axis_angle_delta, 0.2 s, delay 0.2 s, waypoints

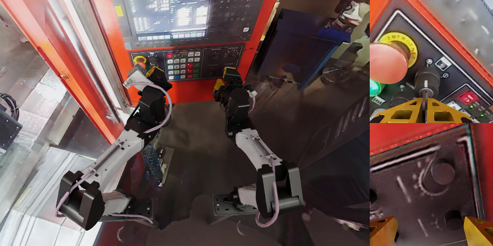R 428 -173 1326, 100 8 -4, -6 30 -95, 61. L 403 83 1399, 100 6 -2, 5 -73 68, 2. Camera -119 5 2000, 46 -3 -89, -5 -100 1

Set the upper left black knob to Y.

right position: 0.0 3.1 6.0; rotation: -0.98 -0.19 -0.06 16.4; gripper: 6.2
left position: 0.1 0.1 0.2; rotation: -0.83 -0.55 -0.10 1.0; gripper: 0.0
